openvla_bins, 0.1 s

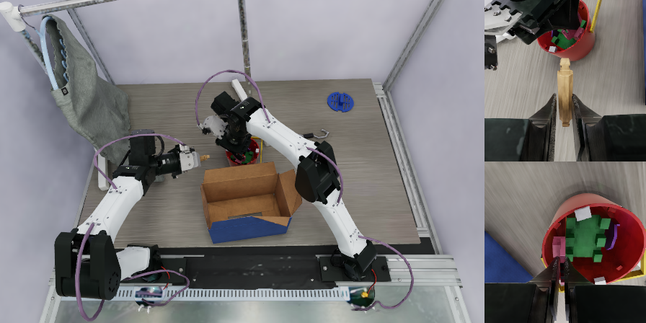R -11 -21 1005, -23 39 89, 38 -80 46, 5. L -139 -6 925, 82 -16 56, 22 97 -5, 14. Camera 950, -2 -51 -86

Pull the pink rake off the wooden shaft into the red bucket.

128 130 127 125 130 127 0 128 128 128 128 128 128 0
